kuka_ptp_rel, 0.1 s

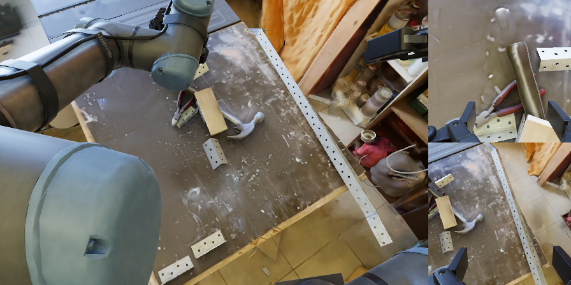R joints -73 -53 -112 -77 82 15, 369 -347 439, 49 -1 -87, -2 -100 -1, 87. L joints -109 -119 -92 -51 100 -50, 615 -25 110, 19 12 -97, 51 -86 0, 76. Camera 91 -13 779, 43 -11 -90, -13 -99 6

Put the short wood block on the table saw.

R: GRIP(87.6)
L: PTP_REL {A1 -1.73, A2 0.09, A3 -0.55, A4 1.22, A5 0.13, A6 1.48}
